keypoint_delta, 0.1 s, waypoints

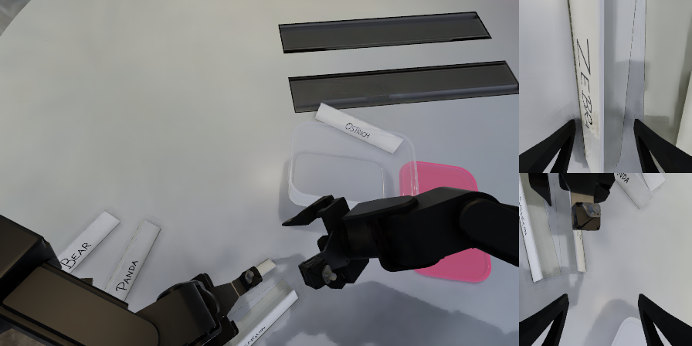R 69 444 63, -66 75 2, -38 -35 85, 69. L -76 543 -43, 6 100 -4, 56 -7 -83, 58. Camera 562, 2 92 39, 100 -2 0

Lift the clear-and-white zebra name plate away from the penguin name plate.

R500500499501502498500498506 L499502501502500493498502501
